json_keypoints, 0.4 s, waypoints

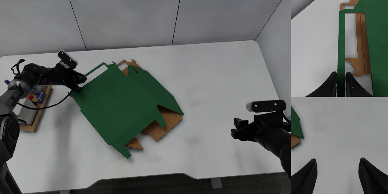R 227 -310 240, 66 2 -75, 6 -100 3, 49. L 495 209 78, 40 -51 -76, -78 -62 0, 9. Camera 12 -15 845, 45 -2 -89, -5 -100 0
{"right": {"points": [147.8, -312.7, 330.2, 224.6, -275.7, 238.9, 229.0, -344.8, 241.0]}, "left": {"points": [446.8, 270.0, 169.8, 483.8, 200.0, 78.5, 506.4, 218.0, 78.4]}}

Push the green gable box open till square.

{"right": {"points": [242.3, -303.7, 307.6, 281.7, -241.4, 203.5, 314.6, -321.0, 203.9]}, "left": {"points": [445.9, 269.3, 171.2, 485.9, 201.3, 80.3, 501.6, 213.6, 80.2]}}
